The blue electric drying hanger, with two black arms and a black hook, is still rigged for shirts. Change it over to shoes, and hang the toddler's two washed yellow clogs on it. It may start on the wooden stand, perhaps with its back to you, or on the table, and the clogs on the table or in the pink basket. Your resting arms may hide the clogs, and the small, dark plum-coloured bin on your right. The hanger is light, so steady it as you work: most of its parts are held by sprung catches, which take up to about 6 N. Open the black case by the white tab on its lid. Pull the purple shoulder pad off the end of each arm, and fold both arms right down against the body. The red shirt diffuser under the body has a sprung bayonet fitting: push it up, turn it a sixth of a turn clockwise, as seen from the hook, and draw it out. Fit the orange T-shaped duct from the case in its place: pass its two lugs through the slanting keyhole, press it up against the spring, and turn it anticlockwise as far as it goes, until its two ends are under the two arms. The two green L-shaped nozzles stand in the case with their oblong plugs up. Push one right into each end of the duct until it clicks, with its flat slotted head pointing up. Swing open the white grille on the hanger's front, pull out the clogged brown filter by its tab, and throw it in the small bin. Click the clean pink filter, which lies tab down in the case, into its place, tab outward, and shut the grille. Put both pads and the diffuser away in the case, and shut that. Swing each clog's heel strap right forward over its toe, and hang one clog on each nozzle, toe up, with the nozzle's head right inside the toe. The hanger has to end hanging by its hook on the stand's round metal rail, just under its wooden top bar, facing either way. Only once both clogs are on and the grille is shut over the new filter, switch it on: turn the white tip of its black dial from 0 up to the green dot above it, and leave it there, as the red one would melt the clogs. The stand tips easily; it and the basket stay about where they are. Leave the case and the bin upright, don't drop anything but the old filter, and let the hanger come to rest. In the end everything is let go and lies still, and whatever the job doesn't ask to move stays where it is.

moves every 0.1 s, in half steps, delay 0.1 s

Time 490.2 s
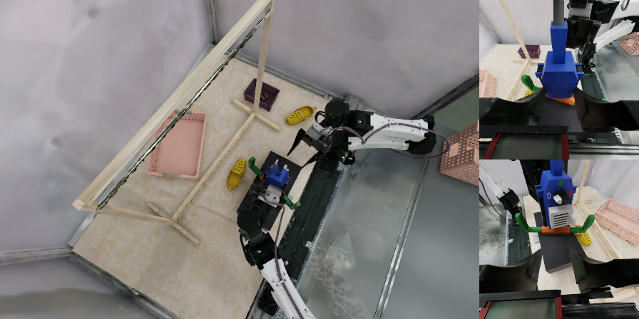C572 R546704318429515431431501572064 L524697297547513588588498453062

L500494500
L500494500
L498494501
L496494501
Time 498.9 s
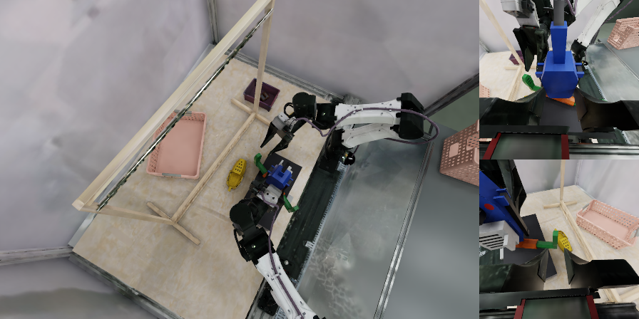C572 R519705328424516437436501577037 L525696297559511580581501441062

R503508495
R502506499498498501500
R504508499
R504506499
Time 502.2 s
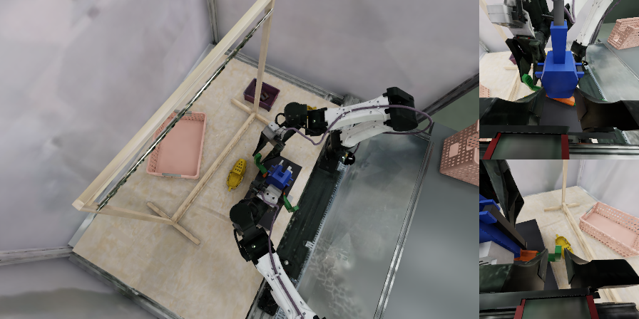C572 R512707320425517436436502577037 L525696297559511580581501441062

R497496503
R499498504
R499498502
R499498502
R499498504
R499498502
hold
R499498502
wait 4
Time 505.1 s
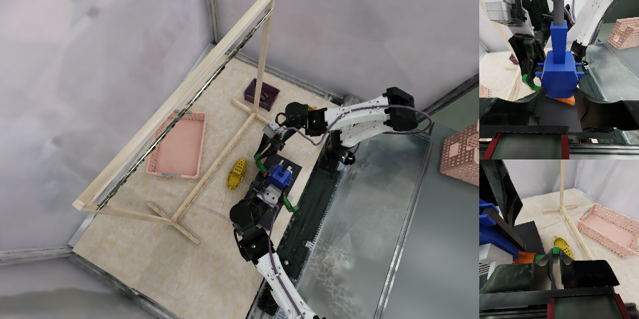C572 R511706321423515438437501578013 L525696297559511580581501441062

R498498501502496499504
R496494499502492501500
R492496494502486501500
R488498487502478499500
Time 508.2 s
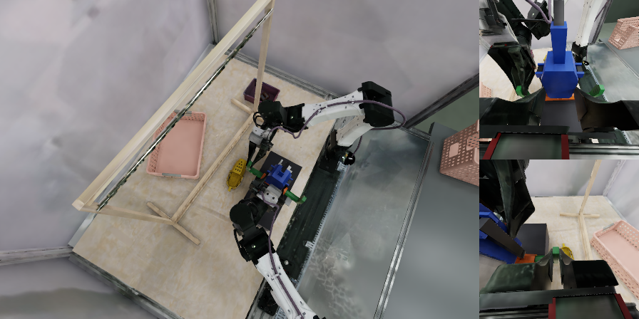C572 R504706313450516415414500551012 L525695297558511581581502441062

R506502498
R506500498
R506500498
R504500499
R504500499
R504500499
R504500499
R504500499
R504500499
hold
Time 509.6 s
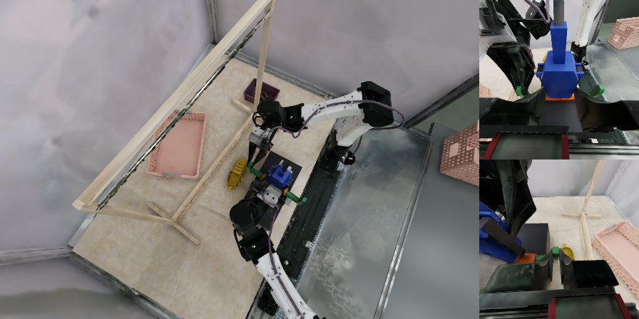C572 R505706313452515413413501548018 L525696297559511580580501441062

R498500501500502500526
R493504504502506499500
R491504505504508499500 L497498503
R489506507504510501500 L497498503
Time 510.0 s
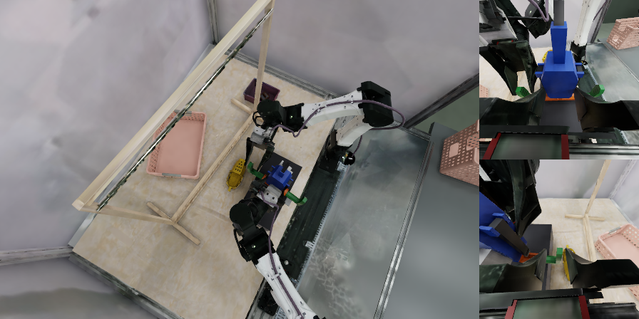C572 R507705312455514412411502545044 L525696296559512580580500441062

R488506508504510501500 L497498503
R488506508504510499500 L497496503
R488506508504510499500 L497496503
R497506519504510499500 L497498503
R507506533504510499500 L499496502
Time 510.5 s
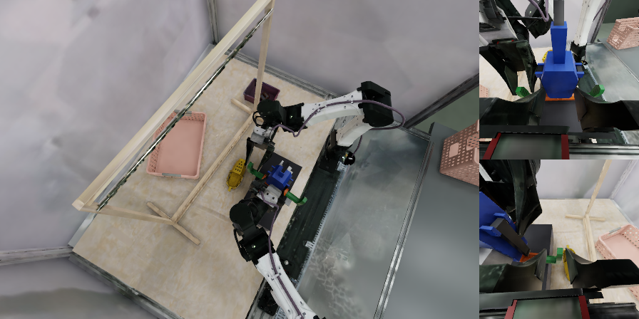C572 R507705312456513411411502545044 L525696296559512580580500441062

R512496559504510501500 L499498502
R514484575507508502500 L499498502
R513484569507506502500 L496482501505500503490
R506480559507504502500 L494466502505500505490
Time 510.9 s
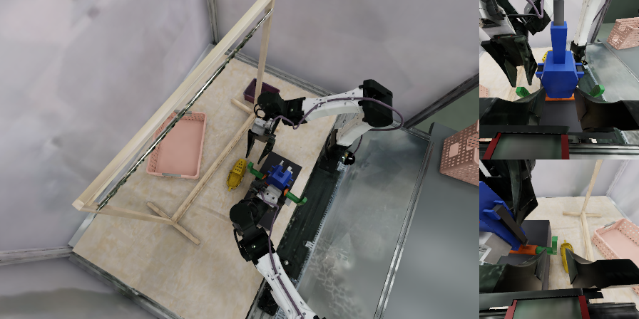C572 R508704323453513413412503548044 L525696296559512580580500441062

R506490529506502500500 L498432499504500501490
R505500511 L501398498504502499490
R504508501505502496500 L512368484501504487490
R500508500505504496500 L525358468496506476490
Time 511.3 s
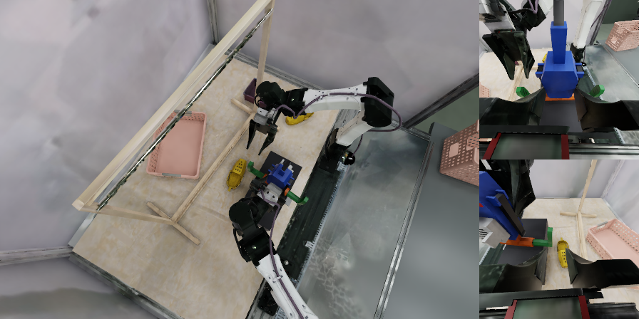C572 R509702327454512412412501547044 L525687297559511580581500441062

R496506501506504498500 L545368444482510457490
R494506502506506498500 L560378430472514441490
R494504502506506498500 L572384420461516432490
R494506502505506496500 L577386417453518428490
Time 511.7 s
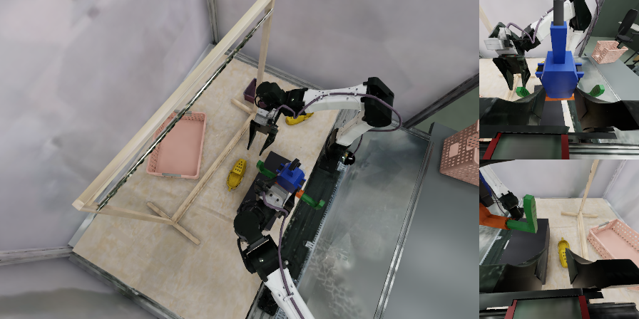C572 R509702326454512412411501546044 L533669288565504576575479437062

R494506502505506496500 L576382421453514428490
R494506502505506496500 L575380426451510428490
R488510501509508495533 L574382428451508426490
R484514500515510494533 L575378432448508425490
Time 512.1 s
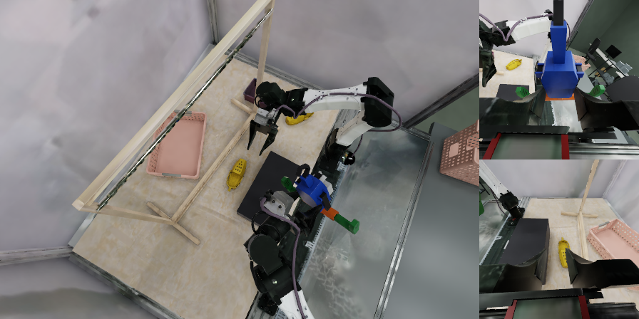C572 R509702326454512412411501546048 L543655276570498571561450438062

R474522497524512489524 L566378437450508422490
R464530497533514485500 L559376442452504422490
R461550494548514477500 L541388460457500427490
R464566497559514467500 L527396476463496431490
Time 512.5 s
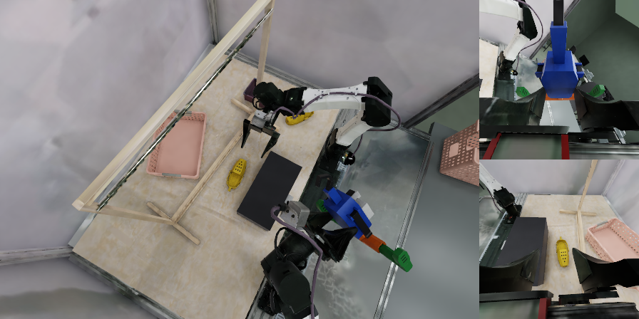C572 R505702325453521414412499548076 L558638259578491562533422447062

R474582503572512460500 L506414500472490441490
R484590509582508453500 L495430518476484451490
R496594516589504447500 L481446536483480459490
R506596521592500444500 L476456542487478466490
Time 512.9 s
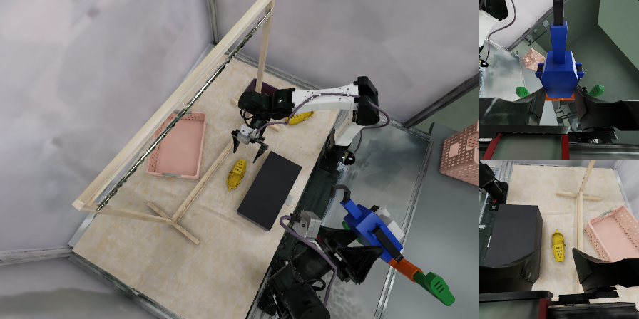C572 R498709321459552425412498547076 L563631252579486559519413454062

R512592528592502444500 L475462544493476473490
R517586533592502444500 L475466544496476476490
R514578536590504449500 L475466544496476478490
R509568535587506455500 L475468544496476478490
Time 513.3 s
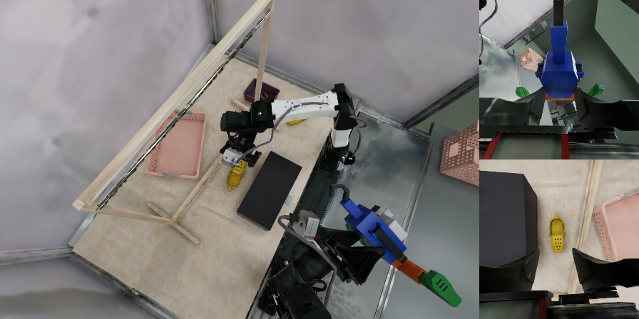C572 R495718319474579445411502545076 L563631252579485559516412456062

R509558535577508464500 L475468546496476478490
R509548535569510471500 L475468546496476478490
R511530534554512479500 L475468546496476478490
R509516533544512486500 L475470546497476480490
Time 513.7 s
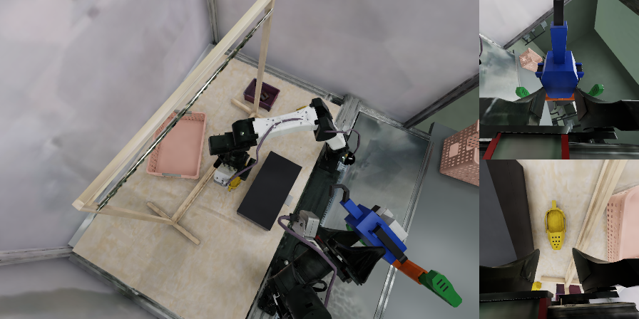C572 R493728319489595472411502545076 L563630252579484560516412456062

R513506532533510491500 L475470544497476480490
R514500527525506493500 L475472544497478480490
R512500522522504496500 L475476544495478481490
R511500518518504497500 L475476544495478481490
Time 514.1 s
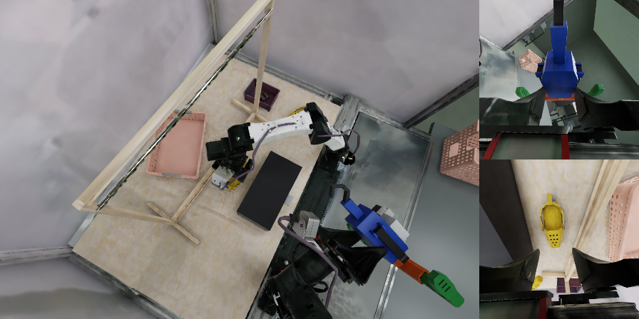C572 R493729321490597479412501547076 L563630252578483560516412455062

R509500516516502498500 L473482547493478481490
R508502514516502498500 L472488551491480482490
R508502514516502498500 L472488551491480482490
R508502514516502498500 L472488549491480482490
R508502514516502498500 L472486549491480484490
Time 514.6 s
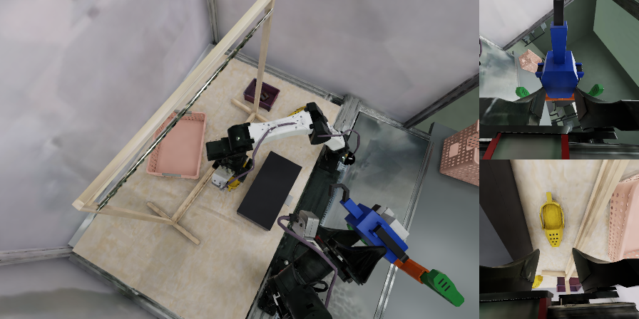C572 R493729321490597479412501547076 L563630252578483560516412456062

R508500514516502498500 L473486547493480483490
R508500514514502498500 L475486546493480483490
R507500511510502497500 L475486544493480483490
R505500511508502498500 L475486544493480483490
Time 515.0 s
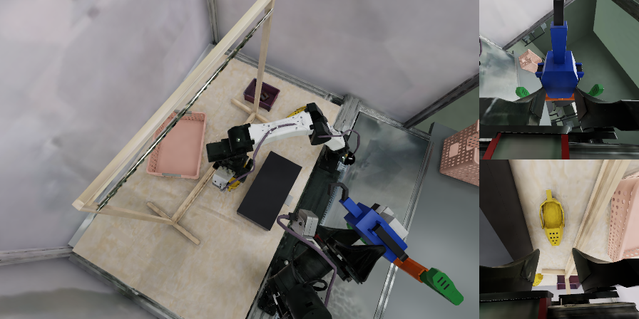C572 R494729321491598483412500547076 L562630253578484560515411456062

R505500511508502498500 L473486545493480483490
R503500510508502500500 L475486544493480483490
R503500510508502500500 L475486544493480483490
R503500510508502500500 L475486544493480483490
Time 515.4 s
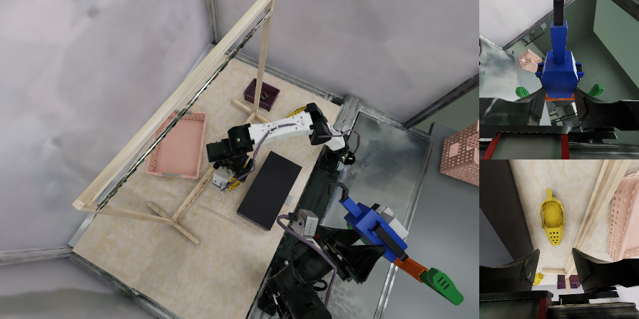C572 R494729321491598483412500548076 L562630253578484560515411456062

R503500510506502500500 L475486544493480483490
R502500508506502500500 L475486544493480483490
R502500508506500500500 L475486544493480483490
R502500508506500498500 L475486544493480483490
R502500508506500498500 L475486544493480483490
R502500508506500500500 L475486544493480483490
R502500508506500500500 L475486544493480483490
R502500508506500500500 L473486545493480483490
R502500508506500500500 L475486544493480483490
R502500508506500500500 L477486537496482486490
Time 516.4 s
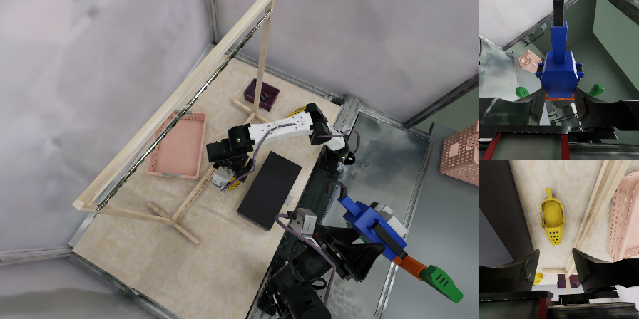C572 R494729322491598483412500548076 L562630254577483561514411458062

R502500508 L483486529499484488490
R502500506 L484486523499484490490
R503500503 L487486520502486491490
L485486521502484491490
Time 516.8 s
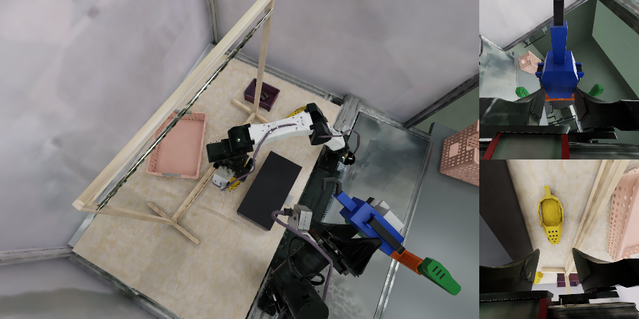C572 R494729322491598485412499548076 L561630256576483563513409460062

L487486520502486491490
L485486521502486491490
L487486520502486491490
L487486520502486491490
L487486520502486491490
L487486520502486491490
L487486520502486491490
L486486518502486491490
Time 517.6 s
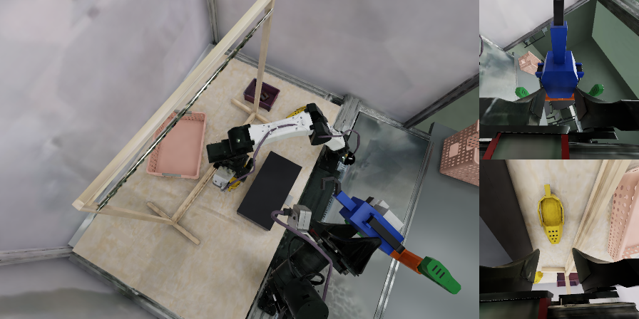C572 R494729322491599486412499548076 L561630256576483563513409460062

L486486518502486491490
L486486518502486491490
R501510498500498500494 L486486518502486493490
R503522497500494500494 L486486518502486493490
R507544494500488500495 L488488518502488493490
R501552489497484505500 L490488515502488493490
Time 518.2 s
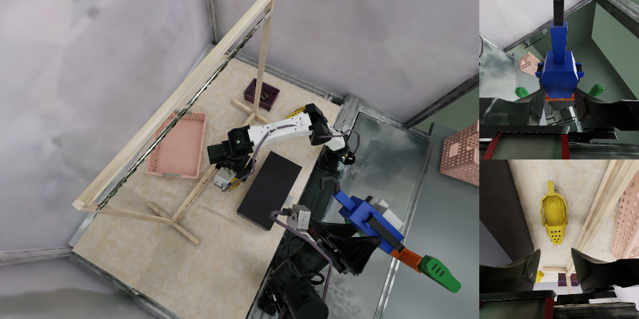C572 R496732323495599487412502547071 L561629256575482564513409460062

R491552490496484509500 L490488515502490493490
R480538489495488514500 L490488515502488493490
R472524489494492516500 L489490513501490496490
R470508489494494516500 L489490513503490495490
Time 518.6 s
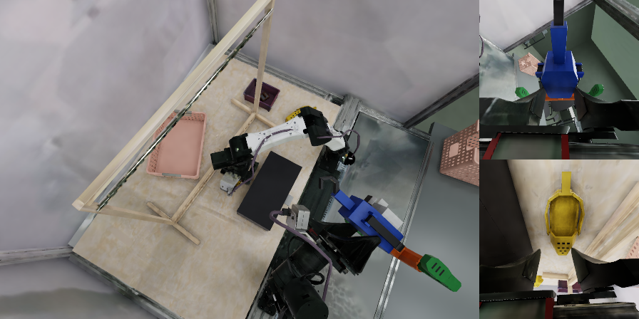C572 R499744323499599488410505543071 L560629257574482565513409460062

R476508490493494512500 L491490513503490495490
R481508491494494510500 L493490512503492495490
R483510492494494510500 L491490513503490495490
R486510494496496507500 L491490513503490495490
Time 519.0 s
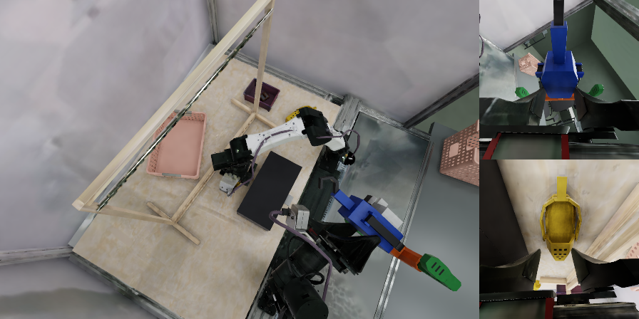C572 R498747322497599487409503542071 L560629257574482565513409460062

R485510492496496507500 L491490513503490495490
R483508492496496507500 L491490513503490495490
R486506494495496505500 L491490513503490495490
R488504493495496505500 L491490513503490495490
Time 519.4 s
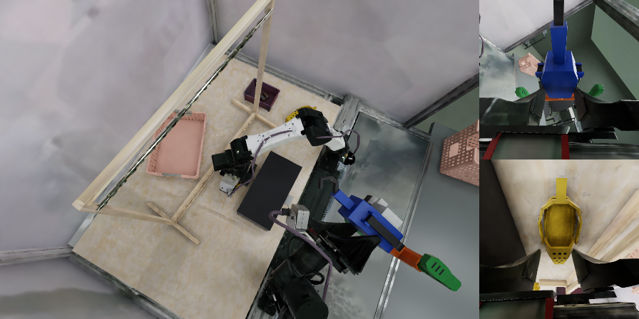C572 R498748322496599487409502542071 L560629257574482565513409460062

R490502494495496505500 L491490511501492496490
R490502494495496504500 L494492508501494498490
R489496497497498505500 L497496505
R485488498498498507500 L499496502
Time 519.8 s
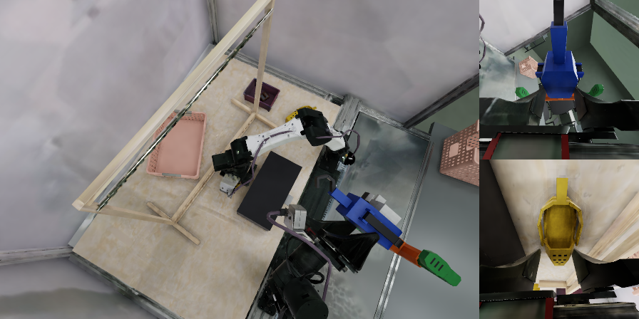C572 R498749322496599487409502542071 L559628258571480567512409461062

R485488498498498507500
R485488498498498507500
R485488498498498507500
R485488498498498507500
R485488498498498507500
R485490498497498505500
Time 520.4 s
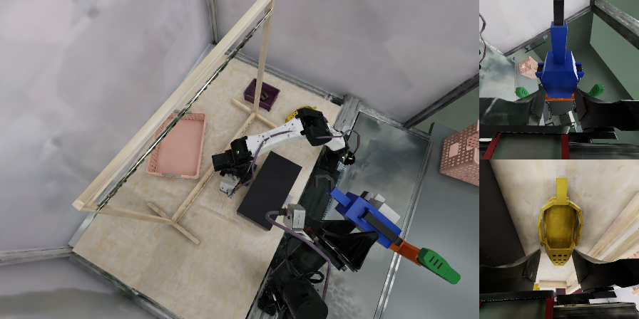C572 R498749322496599487409501542071 L559628259571480568512409461062

R487490497497500505500
R489490499
R493494498
R495494497
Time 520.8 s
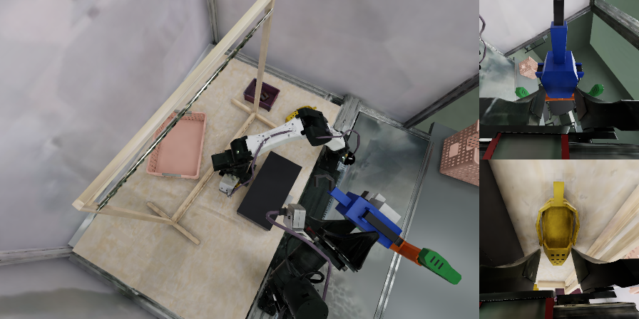C572 R497748322494599487409500541071 L559628259571480568512409460062

R495494497
R495494497
R496494499
R496494499
R496494499
R495494497
R495494497
R495494497
R497496497
R498496499
R498496499
R498496499
R497496497
R497496497
R498496499
R498496499
R498498499
R499498496
R499496496498500501460
R499498498498500501460
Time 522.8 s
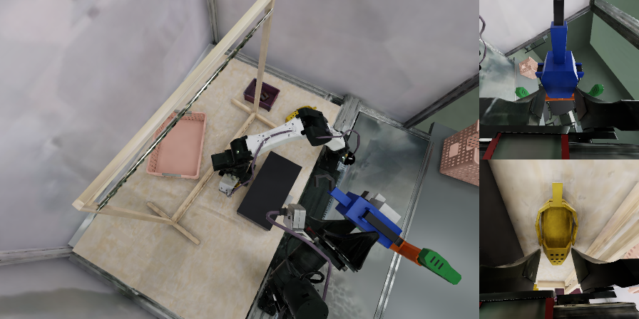C572 R496748322494599487409500541066 L559628259571480568512409460062

R498496499498500501460
R499498498498500501460
R499498498498500501460
R499498498498500501460
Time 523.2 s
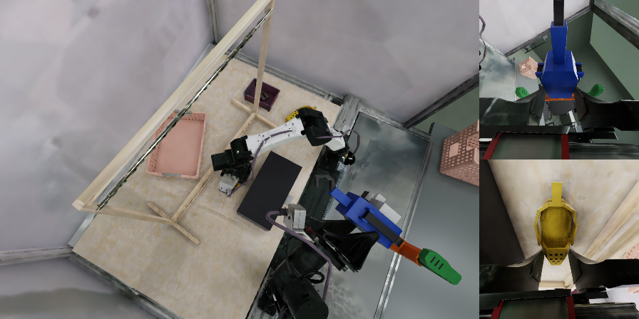C572 R496748322494599487409500541054 L559628259571480568512409460062

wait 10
R497484497496498501490
R497472497495498504490
R496444499493498504490
R499418502493500504490
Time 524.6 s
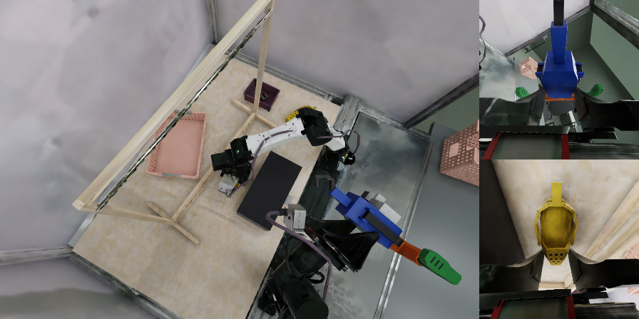C572 R496747321493599484409500540054 L559628259571480568512409460062

R499388504491500506490
R508374508491500505490
R527372499497494503490
R541376489501490504490
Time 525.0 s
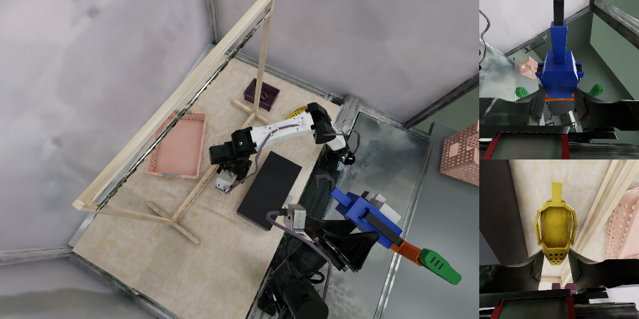C572 R492731320486597479408495540054 L559628259571480568512409460062

R564386470509478504490
R581392455516470506490
R599404438522448506490
R607414438528432505490
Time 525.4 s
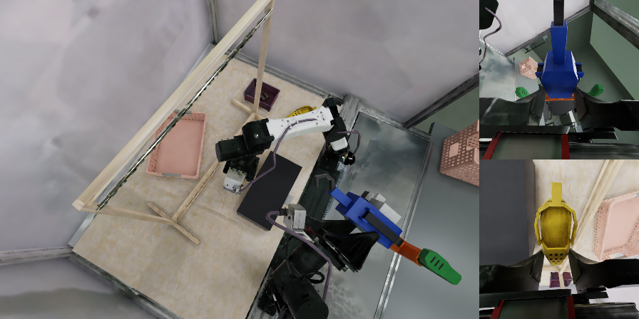C572 R501711312482596477404489526054 L559628259571480568512409460062

R599454452528418495490
R586492466526410482490
R578534481526406474490
R577560485523404471490
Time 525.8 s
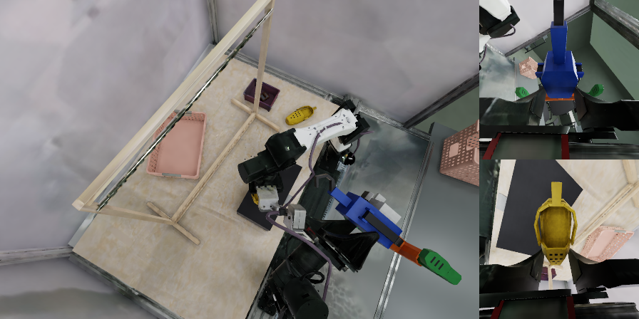C572 R515703302491597479402488483054 L559628259571480568512409460062

R570572483518416476490
R568576482514428482490
R549558489510450491490
R526540497505468503490
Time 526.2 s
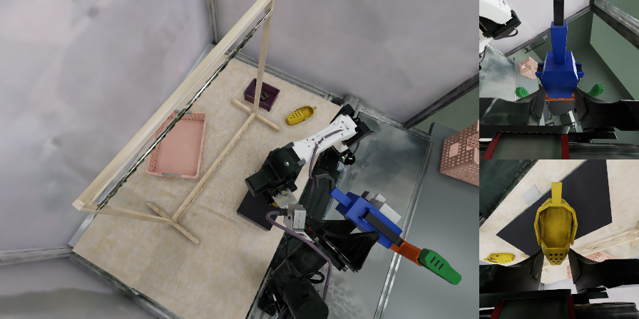C572 R525714299509599486414501449054 L559628259571480568512409460062

R506532500504482505490
R501538504505490503490
R499538504506494500490
R500540506508498498490
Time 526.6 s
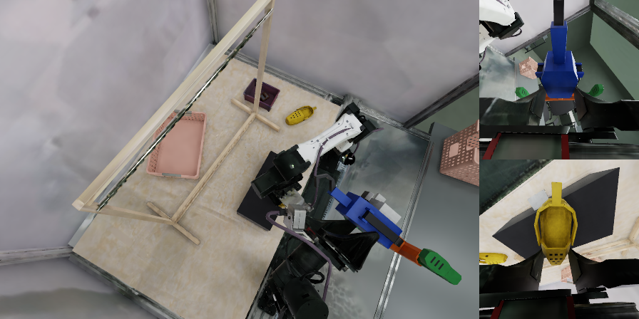C572 R525716299507599485418497443054 L559628258571480568512409460062

R502530506508498498490
R502524508508498498490
R505520509508498498490
R507520511509498495490
